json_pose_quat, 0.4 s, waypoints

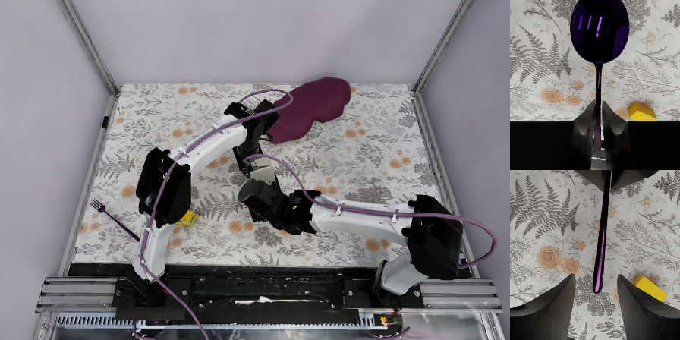R 216 16 133, 68 28 -68, 40 -92 2, 39. L 314 45 115, 15 4 -99, 32 -95 1, 5. Camera -175 25 969, 51 1 -86, 0 -100 -1
{"right": {"position": [0.216, 0.016, 0.133], "rotation": [0.070, -0.897, -0.191, -0.392], "gripper": 0.039}, "left": {"position": [0.314, 0.045, 0.115], "rotation": [0.006, -0.984, -0.162, -0.079], "gripper": 0.005}}

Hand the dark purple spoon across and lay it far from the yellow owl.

{"right": {"position": [0.223, 0.008, 0.127], "rotation": [0.069, -0.896, -0.166, -0.406]}, "left": {"position": [0.315, 0.047, 0.089], "rotation": [0.015, -0.981, -0.172, -0.083], "gripper": 0.000}}
